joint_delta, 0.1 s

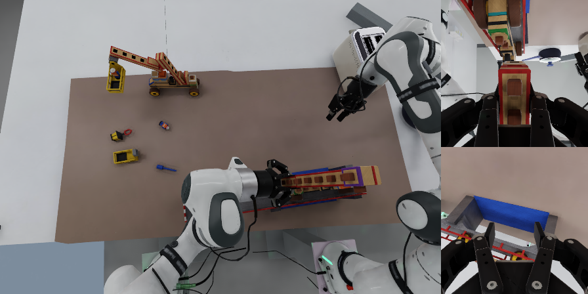R joints -8 38 10 -59 14 66 -1, 589 -322 199, -50 30 -81, 2 -93 -36, 56. L joints -59 -16 8 -133 -78 145 -80, 350 -93 307, 2 -90 -44, 100 1 3, 32. Camera 324 140 934, 23 -2 -97, -5 -100 1

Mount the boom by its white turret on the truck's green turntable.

R500500500500500500500501 L462476524436213495734468
